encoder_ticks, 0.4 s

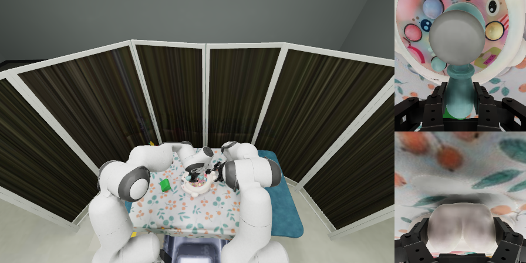R joints 4 33 -7 -118 57 119 -13, 519 -132 35, -16 69 -71, -98 -22 0, 71. L joints 15 23 -49 -124 42 120 -31, 461 35 109, 2 36 -93, -96 -25 -11, 30. Camera -96 -54 1139, 70 4 -72, 3 -100 -3
2095,2421,1972,706,2697,3405,1901,71,2222,2313,1494,633,2528,3418,1690,30

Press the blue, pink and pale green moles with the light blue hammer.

2094,2434,1974,712,2700,3410,1893,30,2152,2347,1513,711,2513,3341,1680,0
